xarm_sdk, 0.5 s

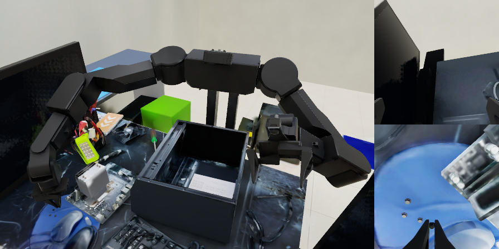R 596 -458 39, 6 4 -100, -54 84 0, 5. L 539 217 333, 96 -2 -28, -10 -95 -29, 99. Base. Camera 959 139 744, -78 -26 -56, -31 95 0
right.set_servo_cartesian([595.7, -458.0, 39.1, -179.8, 4.2, -147.2])
right.set_gripper_position(44)
left.set_servo_cartesian([539.0, 217.2, 333.2, -133.7, -66.0, -49.9])
left.set_gripper_position(843)
base.move(0.0, 0.0, 0.0)

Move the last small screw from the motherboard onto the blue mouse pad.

right.set_servo_cartesian([595.6, -457.3, 28.1, -179.9, 4.1, -147.1])
right.set_gripper_position(0)
left.set_servo_cartesian([538.9, 217.1, 333.1, -133.7, -65.9, -49.9])
